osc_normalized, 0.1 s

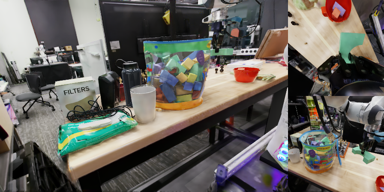R 480 -268 214, 0 1 -100, -80 60 0, 30. Camera -81 586 269, 83 -46 -33, -51 -86 -8

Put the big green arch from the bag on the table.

[0.001, -0.019, -0.087, 0.001, 0.001, -0.007, 0.99]
